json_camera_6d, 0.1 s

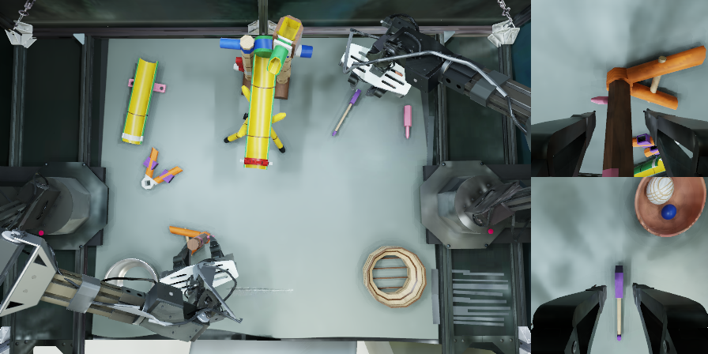R 223 -205 819, 0 7 100, 87 50 -3, 25. L -143 147 784, -13 -42 90, -96 27 -1, 42. Camera 854, 0 -7 -100
{"right": {"position": [0.223, -0.205, 0.819], "rotation": [0.499, -0.864, 0.062, 0.866, 0.498, -0.034], "gripper": 0.025}, "left": {"position": [-0.143, 0.147, 0.784], "rotation": [0.234, 0.869, 0.436, -0.964, 0.265, -0.013], "gripper": 0.042}}

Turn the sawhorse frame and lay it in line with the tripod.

{"right": {"position": [0.223, -0.205, 0.819], "rotation": [0.499, -0.865, 0.061, 0.867, 0.497, -0.034], "gripper": 0.026}, "left": {"position": [-0.144, 0.143, 0.792], "rotation": [0.225, 0.870, 0.438, -0.966, 0.259, -0.019], "gripper": 0.042}}
